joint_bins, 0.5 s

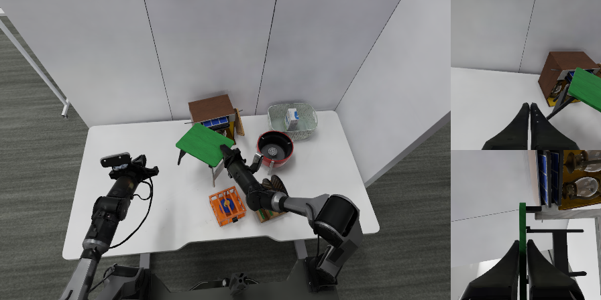R joints 49 102 -48 32 -48 77, 379 -5 235, 90 43 -8, -14 11 -98, 6. L joints -6 55 -43 2 18 -14, 319 255 301, 88 -15 -45, -6 -98 19, 0. Camera -97 25 1035, 51 -4 -86, -6 -100 0

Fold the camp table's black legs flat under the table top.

114 116 125 106 150 183 0 121 180 123 127 51 105 1
